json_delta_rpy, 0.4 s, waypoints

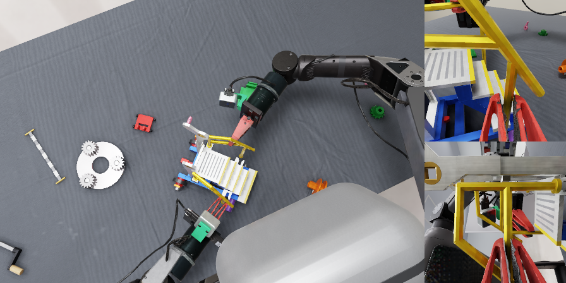R 355 -57 190, -47 88 0, 0 0 -100, 7. L 237 33 139, 42 -87 -26, -90 -44 0, 7. Camera 217 68 923, 21 -10 -97, -44 -90 0

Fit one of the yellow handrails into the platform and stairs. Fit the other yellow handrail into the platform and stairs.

{"right": {"position": {"x": 0.1, "y": 0.0, "z": -3.1}, "rotation": {"roll": 0.1, "pitch": 0.0, "yaw": 0.1}, "grip": 0.00}, "left": {"position": {"x": 0.0, "y": 0.0, "z": -4.7}, "rotation": {"roll": 0.0, "pitch": 0.1, "yaw": 0.0}, "grip": 0.00}}
